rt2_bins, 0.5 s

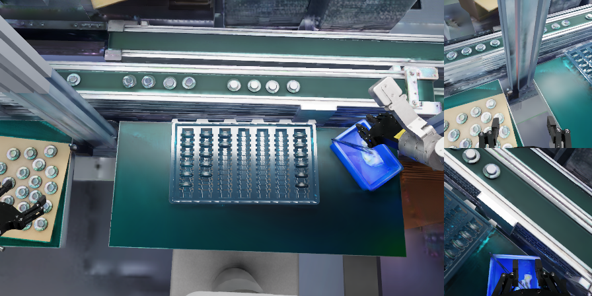R 443 -266 133, 50 29 -82, 65 -75 12, 24. L 252 449 201, 75 -27 -61, -34 -94 0, 70. Camera 183 53 961, 23 1 -97, 3 -100 0

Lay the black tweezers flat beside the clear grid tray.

0 88 117 93 87 138 222 169 128 128 128 128 128 128 0
